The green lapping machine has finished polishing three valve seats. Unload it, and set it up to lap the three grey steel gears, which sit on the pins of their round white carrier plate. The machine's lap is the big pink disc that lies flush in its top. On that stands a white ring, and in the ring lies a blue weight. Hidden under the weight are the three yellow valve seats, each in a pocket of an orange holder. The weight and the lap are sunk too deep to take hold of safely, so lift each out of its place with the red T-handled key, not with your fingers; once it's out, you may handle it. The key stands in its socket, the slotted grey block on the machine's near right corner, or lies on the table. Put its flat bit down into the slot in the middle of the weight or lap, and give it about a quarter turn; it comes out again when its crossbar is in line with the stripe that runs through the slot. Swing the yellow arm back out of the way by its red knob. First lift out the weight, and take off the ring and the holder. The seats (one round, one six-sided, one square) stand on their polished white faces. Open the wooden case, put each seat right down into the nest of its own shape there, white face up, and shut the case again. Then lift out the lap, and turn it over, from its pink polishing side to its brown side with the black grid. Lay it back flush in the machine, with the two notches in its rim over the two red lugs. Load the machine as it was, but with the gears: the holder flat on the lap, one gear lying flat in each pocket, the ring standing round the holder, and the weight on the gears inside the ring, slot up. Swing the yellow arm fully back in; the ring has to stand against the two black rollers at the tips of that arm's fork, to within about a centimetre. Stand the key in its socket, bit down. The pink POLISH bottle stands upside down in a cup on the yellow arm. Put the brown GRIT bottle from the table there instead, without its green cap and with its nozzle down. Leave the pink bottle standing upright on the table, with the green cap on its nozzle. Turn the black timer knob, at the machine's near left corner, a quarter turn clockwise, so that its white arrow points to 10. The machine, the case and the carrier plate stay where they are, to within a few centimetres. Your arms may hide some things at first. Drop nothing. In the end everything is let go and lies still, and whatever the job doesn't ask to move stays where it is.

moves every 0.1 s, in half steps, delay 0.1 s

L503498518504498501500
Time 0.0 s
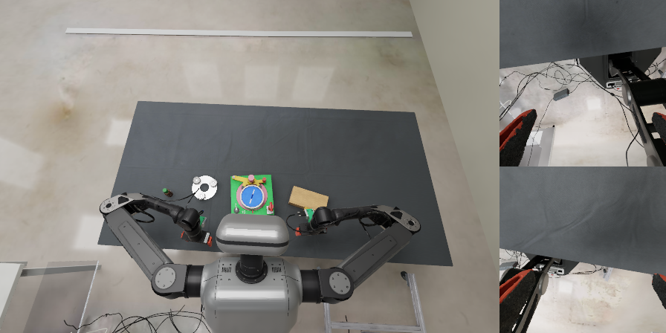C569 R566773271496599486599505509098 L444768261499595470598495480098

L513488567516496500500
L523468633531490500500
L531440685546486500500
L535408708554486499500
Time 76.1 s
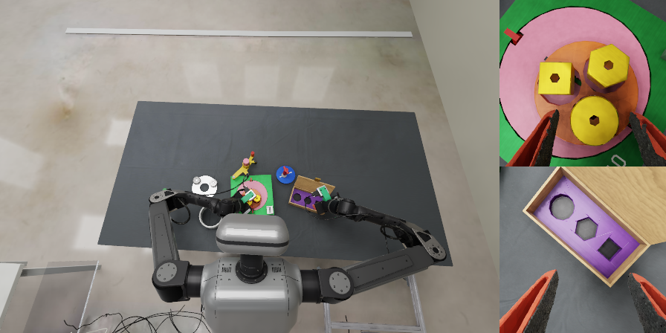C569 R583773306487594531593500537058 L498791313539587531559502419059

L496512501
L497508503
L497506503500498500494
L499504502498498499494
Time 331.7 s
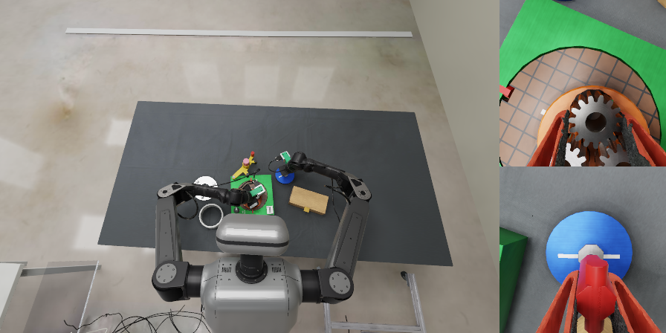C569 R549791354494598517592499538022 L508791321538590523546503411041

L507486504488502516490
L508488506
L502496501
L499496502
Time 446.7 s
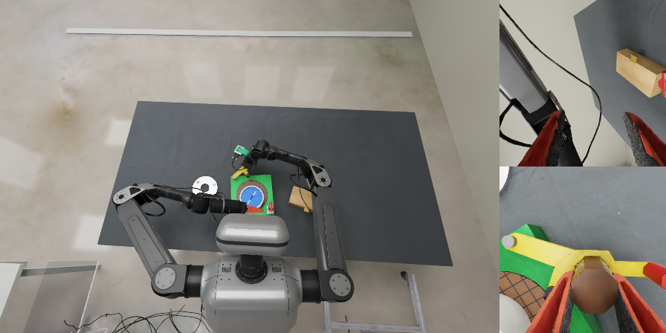C569 R495779362471594515548501588030 L512734294594535497467590527049

R500502500501500502515
R500502500500500500511
hold
hold
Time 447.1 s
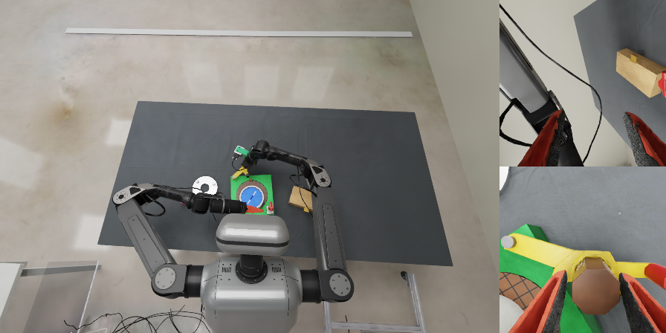C569 R495779362471594515548501588043 L512734294594535497467590527049

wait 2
R500488500
R502476499
R502466501
R502464501
R504464505502500499494
R505466503500502500494
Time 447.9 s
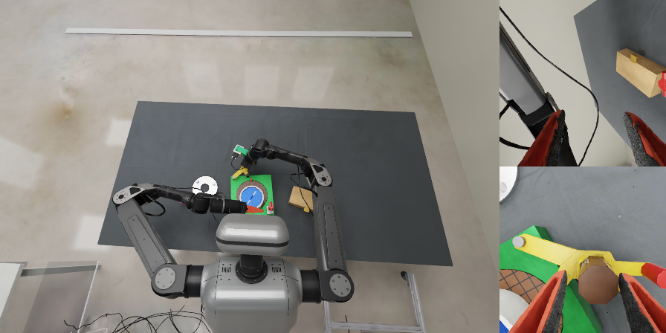C569 R495775362470594515546501589043 L512734294594535497467590527049

R503462503
R503462503
R503468503
R505480503
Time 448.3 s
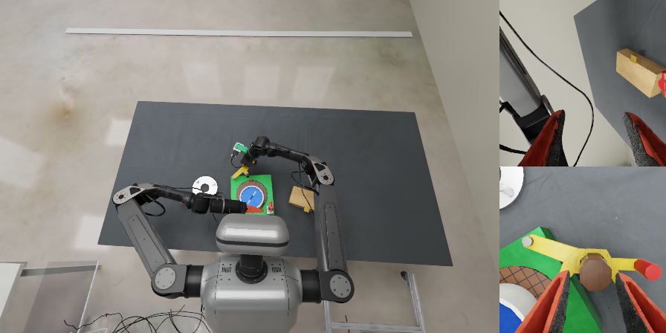C569 R495769362470594515547501588038 L512734294594535497467590527049

R504490501
R504496501
R502496501
R502496501
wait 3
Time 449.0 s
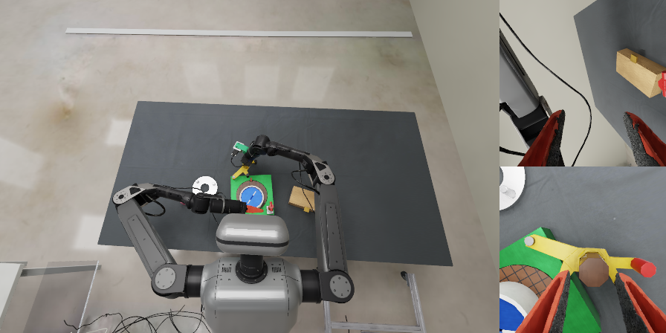C569 R495768362470594515547501588038 L512734294594535497467590527049

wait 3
L500500500498500501500
L501502502494498502500
L499504502490496503500
L499508504487494504500
L500510506483492507500
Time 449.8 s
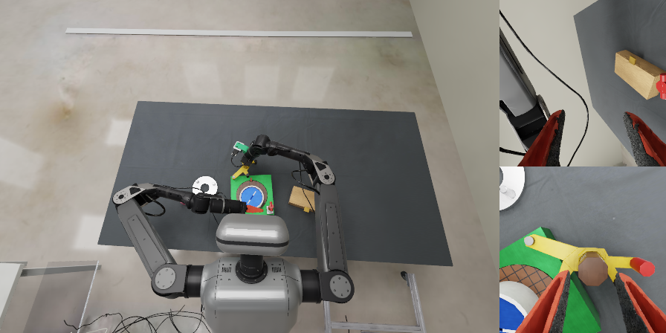C569 R495767362470594515547501588038 L512734294593536497466591522049

L498512507477488508500
L500514508474486509500
L500514506472486510500
L502516506470484511500
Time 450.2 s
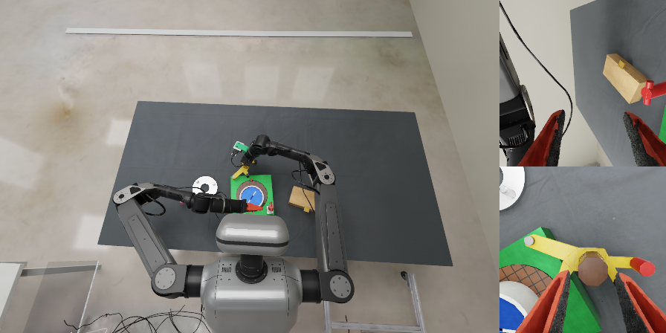C569 R495767362470594515547501588038 L511737295591542499458591500049

L500518508468482511500
L498518509466480512500
L496520509462478513500
L496520509462476513500
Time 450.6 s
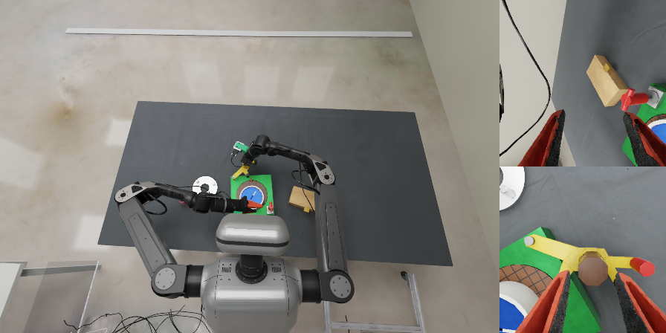C569 R495767362470594515547501588038 L511741297588548500454585475049

L496522507460474513500
L496522507461472515500
L494522508461470515500
L494520508461468515500
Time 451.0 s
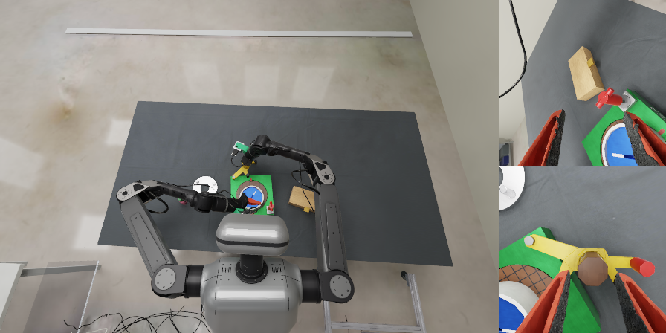C569 R495767362470594515547501588038 L509746298582558502456565439049

L491522507458466514500
L491520507460466513500
L490522507461464515500
L490520507463464515500
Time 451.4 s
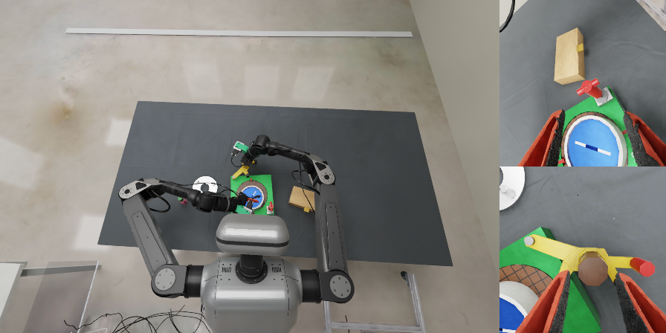C569 R495767362470594515547501588038 L506751300575566504470539413049

L489518505463462515500
L487518506464462514500
L489516505466462514500
L487516504468462513500
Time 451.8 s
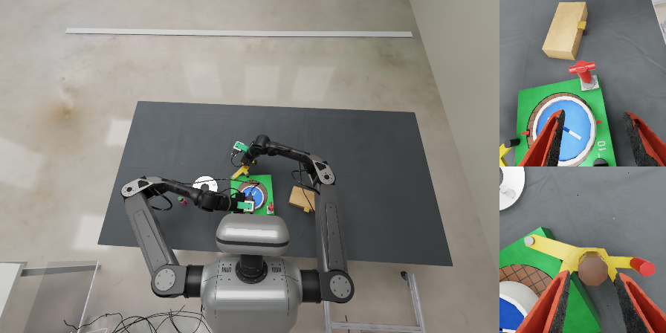C569 R495767362470594515547501588038 L503754300568573505491515401049

L487516504470462512500
L487514504472462512500
L487512504474464511500
L488512503477464513500
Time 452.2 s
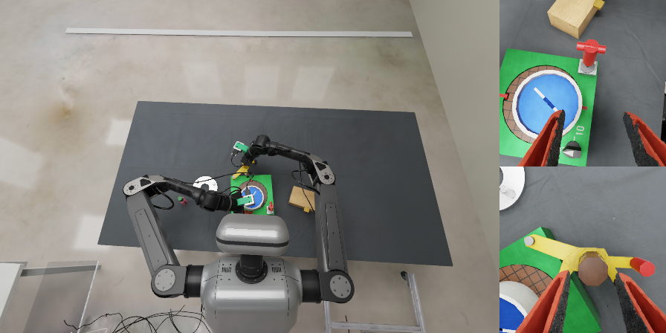C569 R495767362470594515547501588038 L500758301559581506522491403049

L487512504479466512500
L490508503482468509500
L488506503484470509500
L490506503486474508500
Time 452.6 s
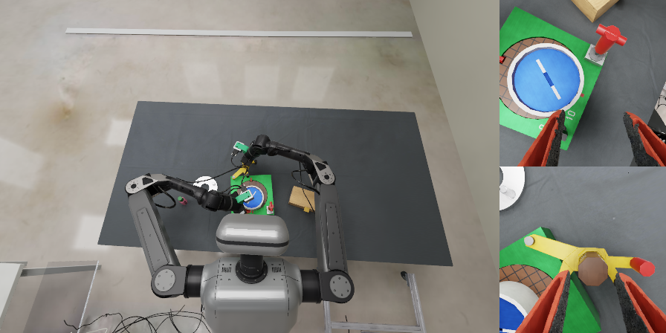C569 R495767362470594515547501588038 L497760301551586508546481413049

L490506503486476508500
L492506502489478505500
L494504502491482505500
L496502501493486504500
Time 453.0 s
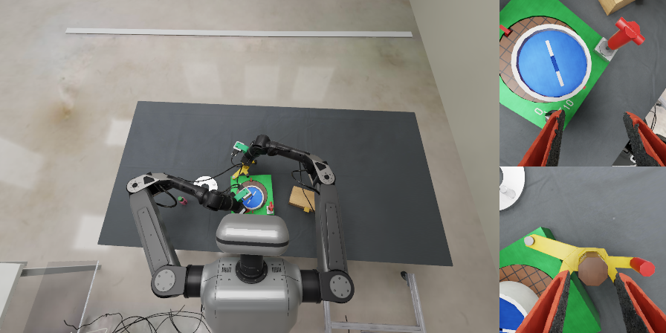C569 R495767362470594515547501588038 L495761301546588508560476424049

L498502501495490504500
L498500501499494502500
hold
hold
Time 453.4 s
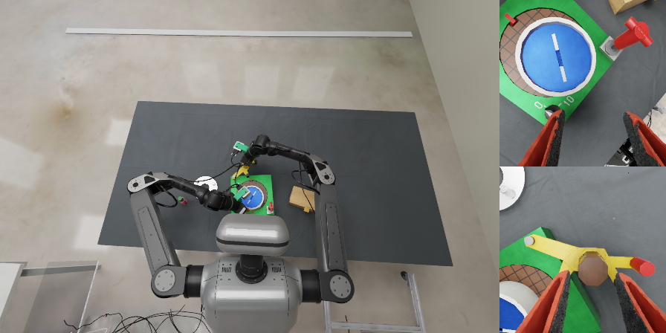C569 R495767362470594515547501588038 L494761301544589509564475428049

hold
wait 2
L500504500498496501500
L495514504493488504500
L489526505487476506500
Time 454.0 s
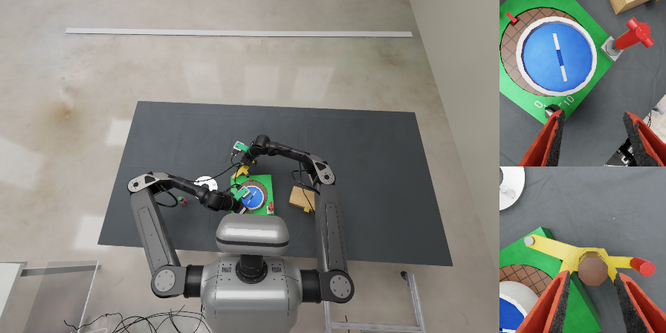C569 R495767362470594515547501588038 L494761302543590509567475430049

L485540504484462509500
L480550503482454509500
L480554502482450511500
L476556503480448512500
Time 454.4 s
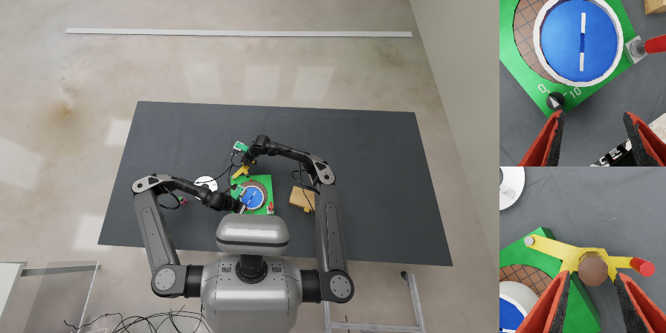C569 R495767362470594515547501588038 L489770302534594510587473458049

L477554498482450511500
L477550498484452511500
L480544495488458510500
L485534498492468508500
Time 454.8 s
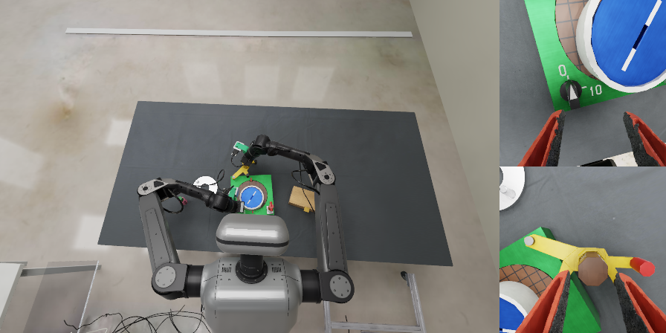C569 R495767362470594515547501588038 L485779302523597510597477493049

L491522496495480505500
L498512499498492501500
L500506500
hold
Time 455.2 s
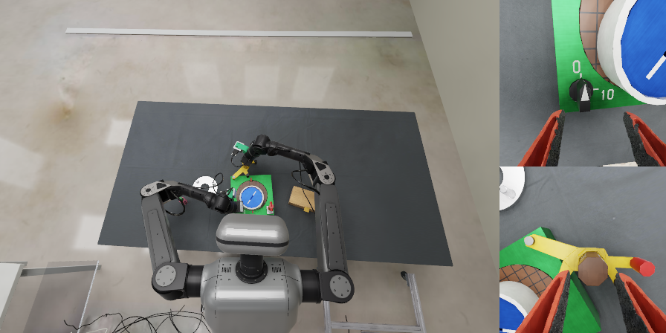C569 R495767362470594515547501588038 L484782301521597510598479502049

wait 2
R502504508501500504500
R510508528506498515500
R523514554511500526500
R545518573513504532500
R555522572514506527500
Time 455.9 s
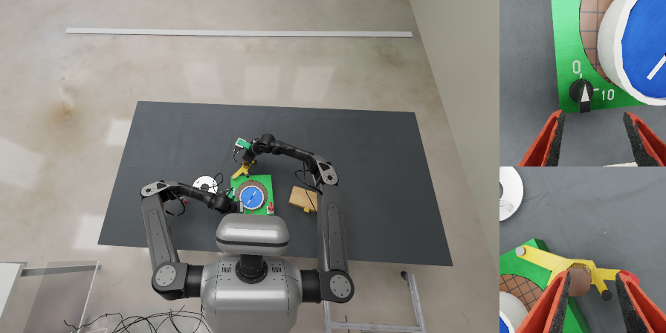C569 R497767371456587521545501590038 L484782301521597510598479502049

R548518551509508518500
R527514522504504507500
R509508504
R498504499
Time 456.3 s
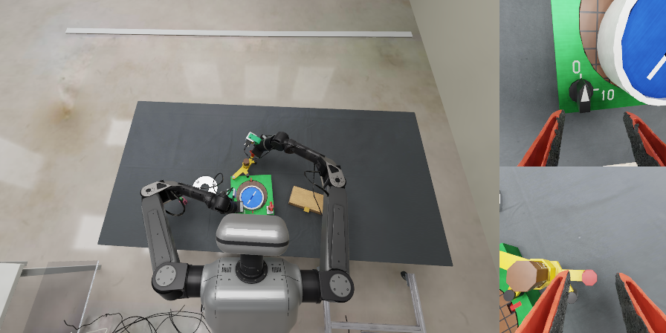C569 R504769378451583527548500588038 L484782301521597510598479502049

R495504497
R495504497
R495504497
R498504499
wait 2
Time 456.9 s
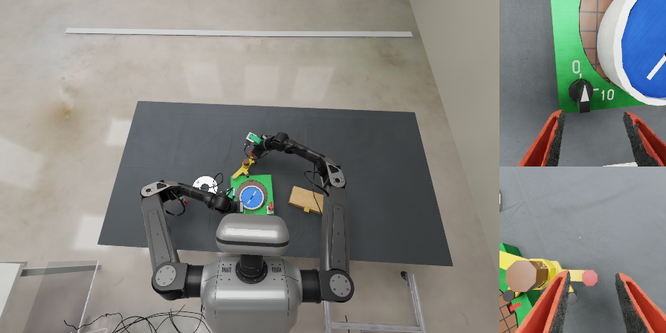C569 R503770378450583526548500588038 L484782301521597510598479502049

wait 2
R498512501
R498524501
R500534500
R499528498
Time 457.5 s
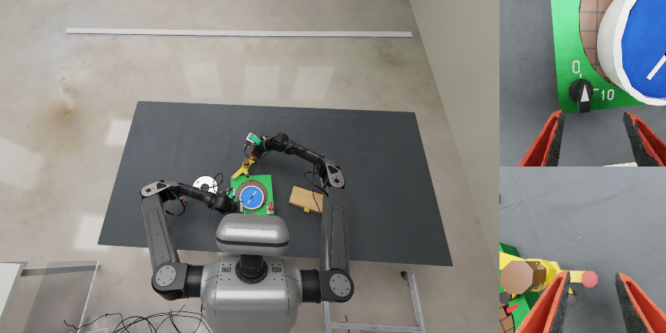C569 R503773378450583527547500588038 L484782301521597510598479502049

R498528499
R498528499
R498532499
R498526499
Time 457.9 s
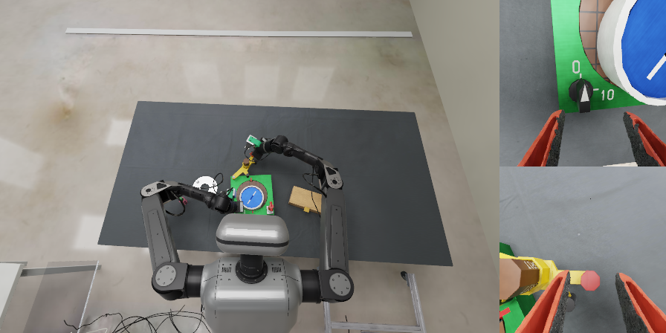C569 R503778378450583526547500588038 L484782301521597510598479502049

R498526499
R498528499
R498534499
R498526499
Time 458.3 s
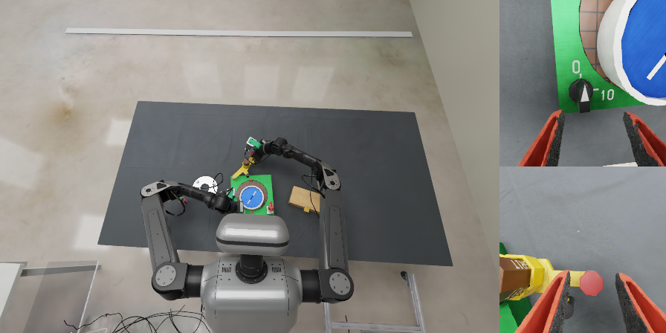C569 R504783378450583527547500588038 L484782301521597510598479502049

R497516497500502500495
R498508499500502500495
R498504501500500500490
R498502501500500500490
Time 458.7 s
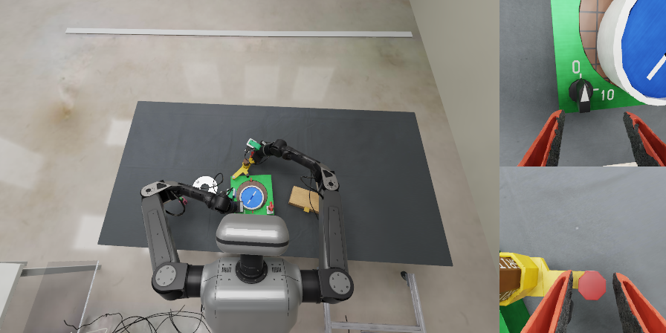C569 R504785378451583527548500588031 L484782301521597510598479502049

R498500499500500500490
R498500499500500500490
R498500499498500501490
R500500500500500500491
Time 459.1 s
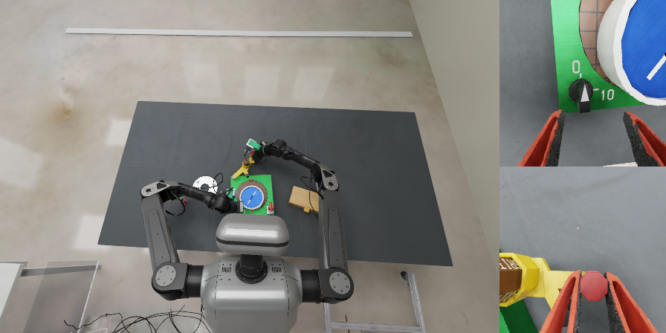C569 R503785378450583527548500588018 L484782301521597510598479502049

R501500502500500500491
R500500500500500500495
R500500500500500500495
R508500492500504500495
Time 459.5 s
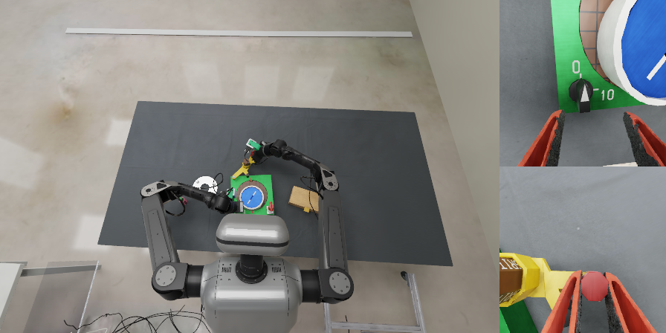C569 R503785378450583527548500588018 L484782301521597510598479502049

R518500484500510500505
R523500479500510500500
R524502483500508500500
R524500481500508500500
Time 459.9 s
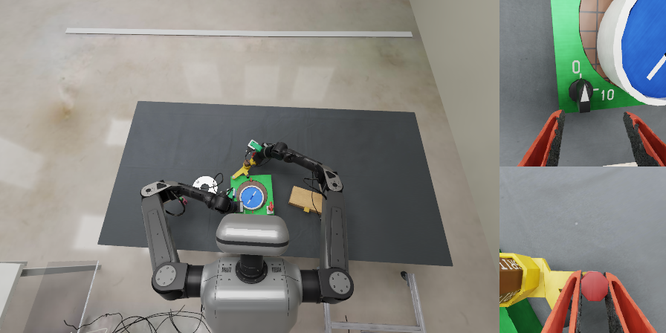C569 R505785376452582530554500584018 L484782301521597510598479502049

R525500477500510500500
R525500472499510498500
R519500480
R517500479499504498500
